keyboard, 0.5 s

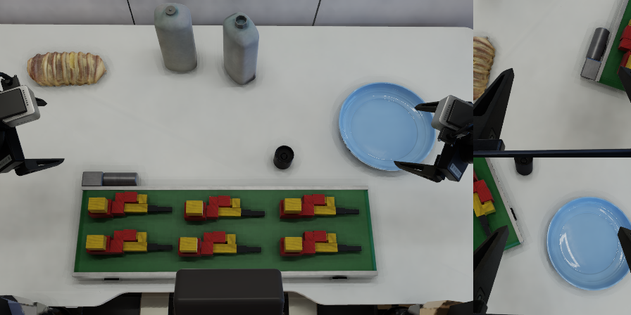R 293 665 288, -63 66 40, 40 -16 90, 96. L -284 668 291, 55 76 35, 35 17 -92, 96. Camera 865, 2 94 35, 100 -2 0

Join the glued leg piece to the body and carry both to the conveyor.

R> w1 L> a1
